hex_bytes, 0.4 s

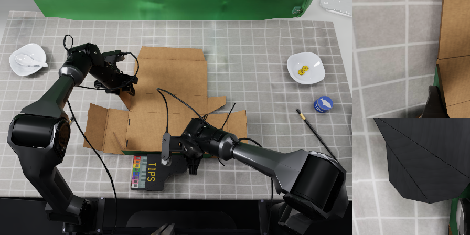R 36 801 168, 0 100 0, 4 0 100, 3. L -177 795 376, 32 95 -4, 94 -32 -6, 34. Camera 856, -2 94 34, 100 2 0

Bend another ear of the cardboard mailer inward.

7FC8098017FA8027E2FFF7FE7CB80B91E8057E4FFF
